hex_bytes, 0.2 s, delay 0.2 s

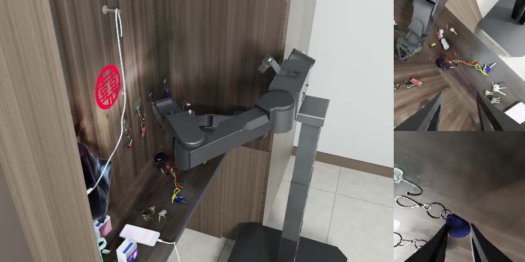R -169 1112 1752, -93 1 38, 20 86 47, 29. L -88 967 1397, 20 83 53, 38 43 -82, 45. Camera 1355, 0 56 83, 100 0 0

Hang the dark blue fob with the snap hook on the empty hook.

8007FE7FE800800800FF880080080080080080089F
